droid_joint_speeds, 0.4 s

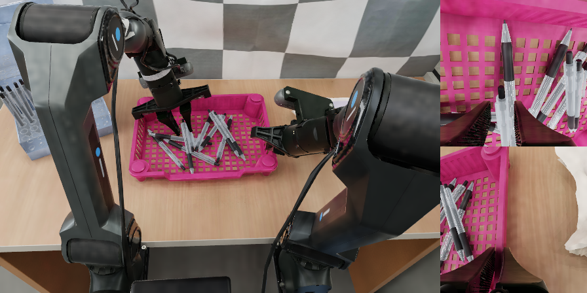R joints -21 78 -18 66 31 -73, 239 -132 44, 50 34 -80, 4 -93 -37, 7. L joints -8 108 -64 -19 59 -1, 301 60 32, -14 -29 -95, 13 -95 27, 23. Camera -192 1 581, 62 -3 -78, -2 -100 2

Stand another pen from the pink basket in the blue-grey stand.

[-0.01, 0.00, 0.00, 0.00, 0.01, -0.01, 0.99, 0.00, 0.01, -0.01, 0.00, 0.02, 0.00, 0.78]
